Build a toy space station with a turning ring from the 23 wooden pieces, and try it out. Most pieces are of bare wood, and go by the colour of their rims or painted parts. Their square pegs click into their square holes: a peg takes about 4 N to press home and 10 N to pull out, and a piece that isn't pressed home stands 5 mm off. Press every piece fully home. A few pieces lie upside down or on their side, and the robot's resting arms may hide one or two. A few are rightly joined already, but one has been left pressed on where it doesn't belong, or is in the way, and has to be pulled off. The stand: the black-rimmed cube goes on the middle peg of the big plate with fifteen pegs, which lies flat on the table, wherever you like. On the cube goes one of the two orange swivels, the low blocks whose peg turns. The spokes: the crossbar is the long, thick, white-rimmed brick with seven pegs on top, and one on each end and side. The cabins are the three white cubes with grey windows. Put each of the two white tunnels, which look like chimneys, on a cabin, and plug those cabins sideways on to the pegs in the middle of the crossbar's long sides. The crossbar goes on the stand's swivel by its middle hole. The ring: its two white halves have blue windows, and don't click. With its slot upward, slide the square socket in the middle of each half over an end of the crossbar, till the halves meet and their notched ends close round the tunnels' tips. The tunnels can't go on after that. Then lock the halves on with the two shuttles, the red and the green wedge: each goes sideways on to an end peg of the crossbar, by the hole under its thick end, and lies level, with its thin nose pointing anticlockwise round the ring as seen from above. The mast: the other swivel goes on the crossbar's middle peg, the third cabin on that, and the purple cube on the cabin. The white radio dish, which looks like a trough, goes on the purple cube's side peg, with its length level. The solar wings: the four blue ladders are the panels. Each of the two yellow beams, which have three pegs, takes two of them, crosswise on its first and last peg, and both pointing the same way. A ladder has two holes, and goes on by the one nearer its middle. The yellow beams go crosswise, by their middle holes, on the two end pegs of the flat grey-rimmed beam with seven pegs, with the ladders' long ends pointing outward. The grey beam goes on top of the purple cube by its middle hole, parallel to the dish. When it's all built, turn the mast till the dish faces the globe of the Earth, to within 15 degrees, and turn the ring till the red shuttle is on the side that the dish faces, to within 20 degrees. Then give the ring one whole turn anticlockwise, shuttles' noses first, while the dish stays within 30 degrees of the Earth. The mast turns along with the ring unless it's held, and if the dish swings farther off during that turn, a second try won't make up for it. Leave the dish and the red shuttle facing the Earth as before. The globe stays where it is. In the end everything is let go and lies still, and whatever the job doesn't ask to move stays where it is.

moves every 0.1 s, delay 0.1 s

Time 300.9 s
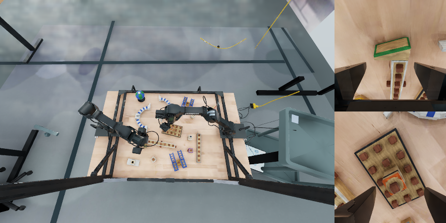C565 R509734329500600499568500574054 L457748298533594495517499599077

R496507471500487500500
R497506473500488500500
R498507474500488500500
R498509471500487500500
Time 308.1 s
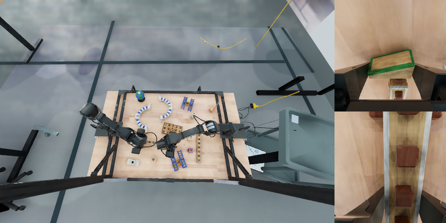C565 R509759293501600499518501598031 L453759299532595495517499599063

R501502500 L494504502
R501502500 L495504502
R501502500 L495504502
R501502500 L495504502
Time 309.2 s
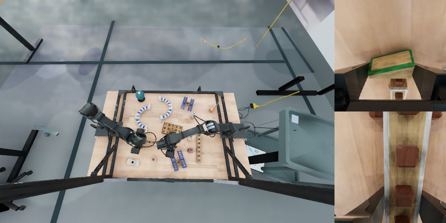C565 R509759293501600499518501598031 L451759299532595495517499599063

R497499501500500501525
R499499501500500501524
R499499501500500501516
R498498501
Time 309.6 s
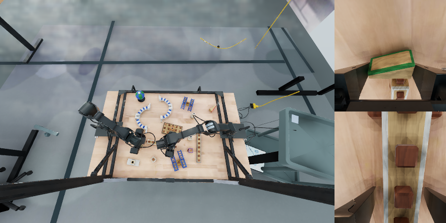C565 R508760293500600499518501598054 L450758299533594495517499598063

hold
hold
hold
R500489500 L500501500500500500507
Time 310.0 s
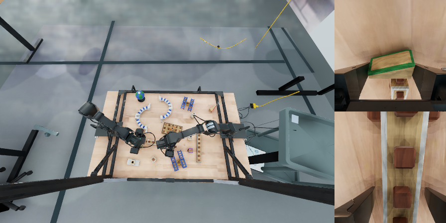C565 R508759294500600499519501598055 L450758299533594495517499599063

R501480499
R500473500 L500500500500499500517
R501474500 L500500500500500500517
R487481503501500506491 L498490501500500500512
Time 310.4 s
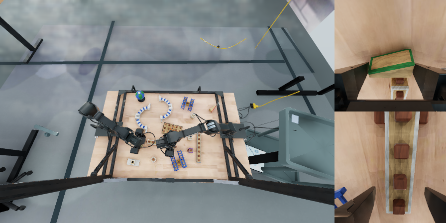C565 R508751293500600499518501598055 L450758299533594495516499599073

R475487504502500513491 L496479500
R468488505503500517484 L496473500
R468487505503500517489 L496473500
R471486505503500515493 L499482516500497501500
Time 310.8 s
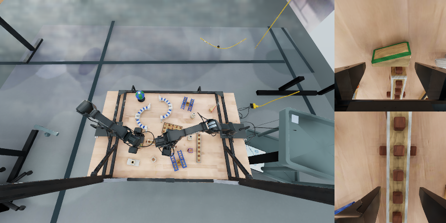C565 R498746295483598502518501598040 L449750299533594495517499599080

R473486505502501515500 L502491530501495503500
R482490504501501510500 L503496527501496503500
R492496502501500504500 L501495525501498502500
R498498500 L499495525500497502500
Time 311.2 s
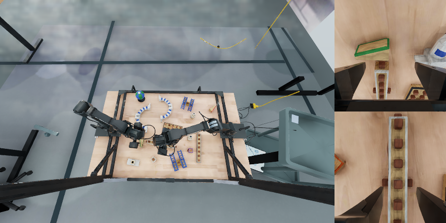C565 R489741297466594505518501598036 L450746309530595498511498599080

L498496525500496502500
L499498514
L498498511500499501500
L498497512500499501500
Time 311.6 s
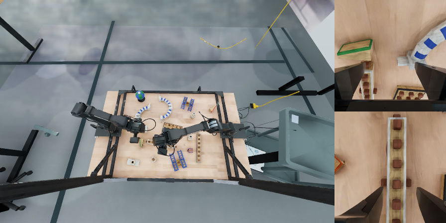C565 R489741297466594505518501598036 L449745317528596500507498600080

L498497512500498501500
L498498510
L498498507500499501500
L499498506
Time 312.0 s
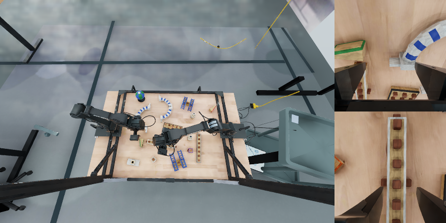C565 R489741297467594505518501598036 L448744321526596500505498600080

L499499505
L499499505500499500500
L499499505
L498499505
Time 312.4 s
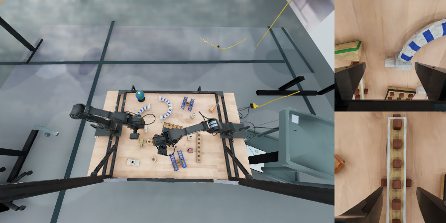C565 R489741297467594505518501598036 L448744323526597500504498600080

L499500504
hold
hold
hold
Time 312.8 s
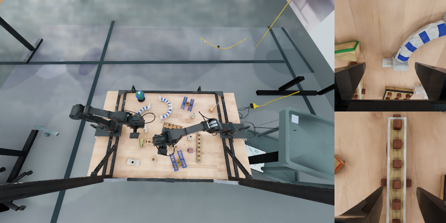C565 R489741297466594505518501598036 L447744325526597501504498600080

hold
R499509500
R498516499500501500500
R499516498
R499512499
R499510500
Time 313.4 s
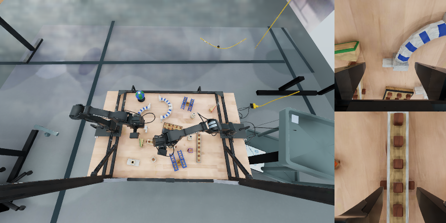C565 R489746297467594506518501598036 L447744324526597500504498600080

R498509500
R498508501
R499506500
R500505499
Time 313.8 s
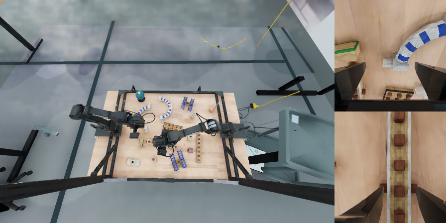C565 R488749297466594506519501598036 L447744324526597500504498600080

R500505500
R499505500
R499505500
R499504499
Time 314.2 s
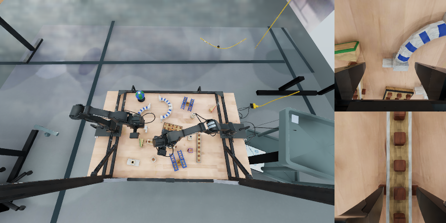C565 R488751297467594506519501598036 L447744324526597500504498600080

R500502499
hold
R501501500500500500464
R500501500500500500464
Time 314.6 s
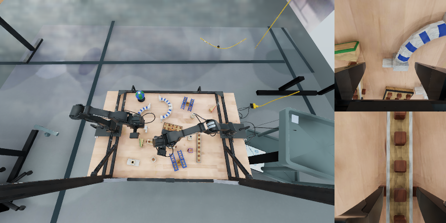C565 R488752297466594506519501598030 L447744324526597500504498600080

R500500500500500500477
R500500500500500500488
R500499500500500501488
R500499500500500501488
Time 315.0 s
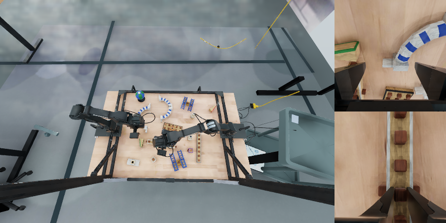C565 R488752297466594506519501598013 L447744324526597500504498600080

hold
hold
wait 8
R500490500
R500479501
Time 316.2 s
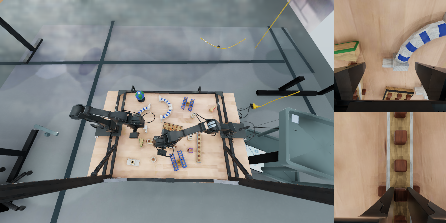C565 R488751297466594506519501598013 L447744324526597500504499600080

R501471506
R504469510
R510469520500501500490
R515469528500502499490
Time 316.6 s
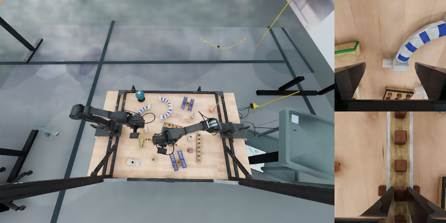C565 R489740300466594506519501598013 L447744324526597500504499600080

R518475530500502499490
R519481529
R516487524500502500490
R518491524
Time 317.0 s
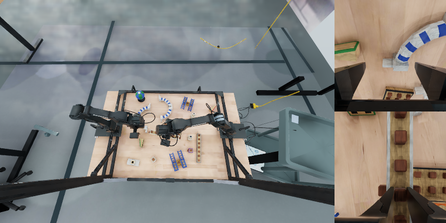C565 R495731311467594507522501598013 L447744324526597500504499600080

R520493524500502500490
R519495523
R511497514
R510501510
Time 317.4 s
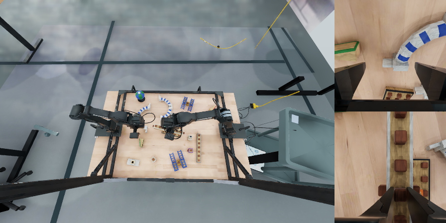C565 R503728320467594508524501597013 L447744324526597500504499600080

R511504509
R511505510500501500490
R508503508
R506502506
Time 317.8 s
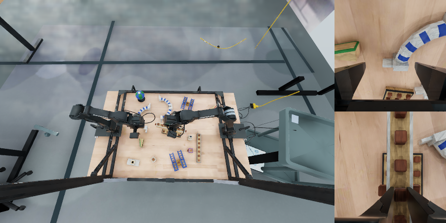C565 R507729324467594508525501597013 L447744324526597500504499600080

R505502505
R505502504
R504502503500501499490
R503501503
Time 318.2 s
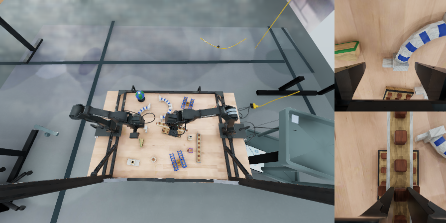C565 R509729326467594508525501597013 L447744324526597500504499600080

R503501503
R504502503
R503501503
hold
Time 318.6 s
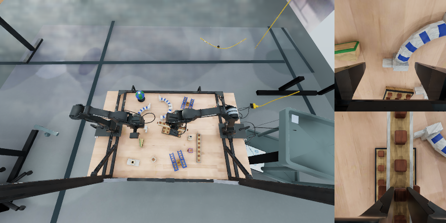C565 R510730327467594508526501597013 L447744324526597500504499600080

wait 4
R499502500
R499505499
R499505499
R500505500
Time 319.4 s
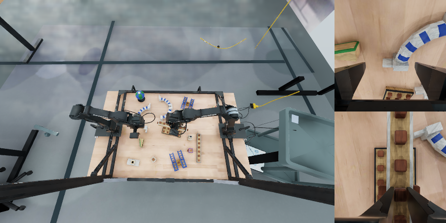C565 R510731327467594508525501597013 L447744324526597500504499600080

R499504500
R500505501
R500504501
R500504500
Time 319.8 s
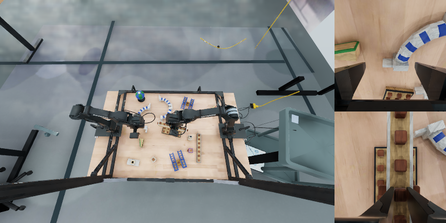C565 R510732327467594508525501597013 L447744324526597500504499600080

R499505500
R499504500
R499504500
R500505500
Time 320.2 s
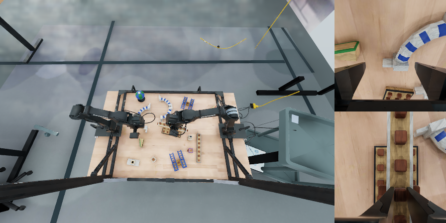C565 R510734327467594508525501597013 L447744324526597500504499600080

R500504500
R500504500499500500490
R501505500
R500504500
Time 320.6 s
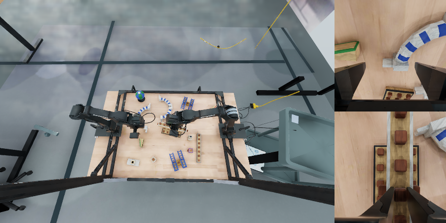C565 R510735327467594507525501597013 L447744324526597500504499600080

R501505500
R501506500500500498490
R501505500
R501506500
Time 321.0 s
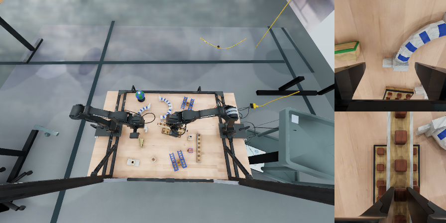C565 R510736327467594507525502597013 L447744324526597500504499600080

R502508500
R500500500500500500490
R500500500
hold
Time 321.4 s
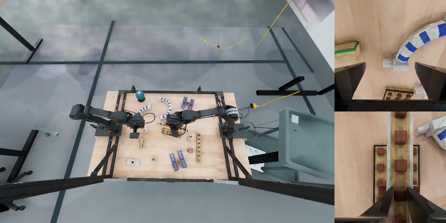C565 R510736326467594507525502597013 L447744324526597500504499600080

R501502500
R501503500
R500503501499500500490
R501503500498500500490
R501502501498500499490
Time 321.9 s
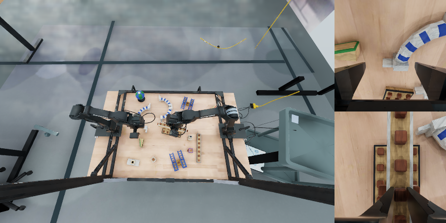C565 R510736327466594506525502597013 L447744324526597500504499600080

R501503500500500497490
R501504499502500497490
R500503499503500498490
R501504500503500500490
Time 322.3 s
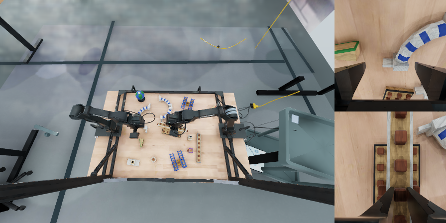C565 R510736327468594507525502597013 L447744324526597500504499600080

R501504500
R502505500501500501490
R502505500
R502505500498500500490
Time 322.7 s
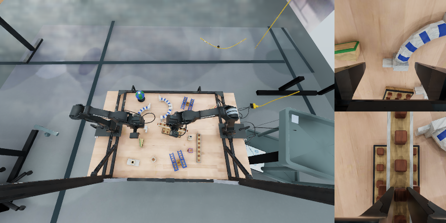C565 R510736326466594509525500597013 L447744324526597500504499600080

R502505501496500500490
R502507500498500499490
R502508500500500497490
R500500500500500500490
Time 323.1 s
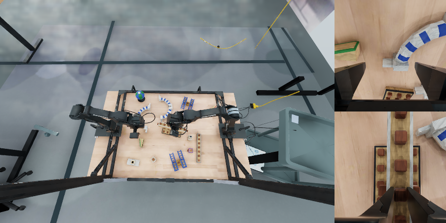C565 R510736327465593506525503597013 L447744324526597500504499600080

R500500500500500500490
R501503500
R500503500
R501503500
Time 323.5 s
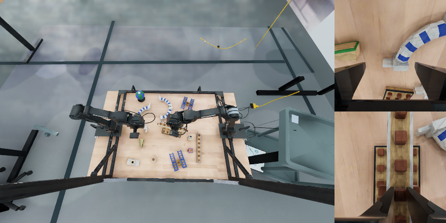C565 R510736327465593506525503597013 L447744324526597500504499600080

R501503501
R501501500
R500499500500500498490
R500499500501493498490
R500500499501485499490
R500500499501480500490
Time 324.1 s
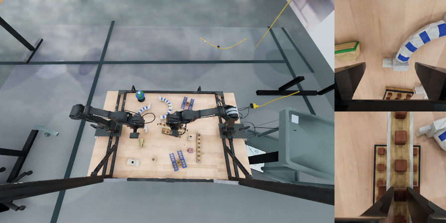C565 R510736327466594505519502598013 L447744324526597500504499600080

R500500500500480500490
R500500500500480500490
R500500500501480500490
R500500499501481500490
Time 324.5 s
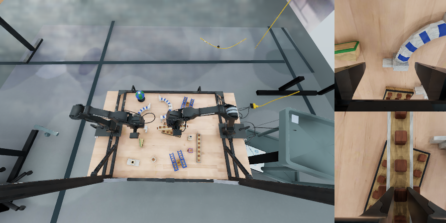C565 R510736326466594495491502600013 L447744324526597500504499600080

R500501499500481500490
R500500500500481499490
R500500500501480499490
R501500499501480500490
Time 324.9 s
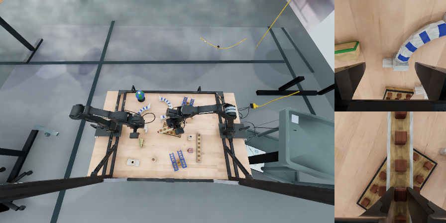C565 R510736326469594486465502594013 L447744324526597500504499600080

R501500500501480500490
R500500500500481500490
R500500500500481500490
R500500501501481500490
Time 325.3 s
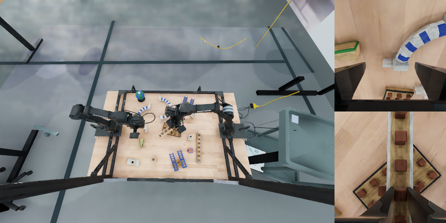C565 R510736325474594479441502581013 L447744324526597500504499600080

R501500500501480500490
R500500499500480500490
R500500500500481500490
R500500500501489500490
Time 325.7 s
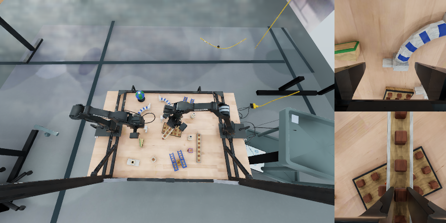C565 R511736325481594472421502561013 L447744324526597500504499600080

R500500501501496500490
hold
hold
hold
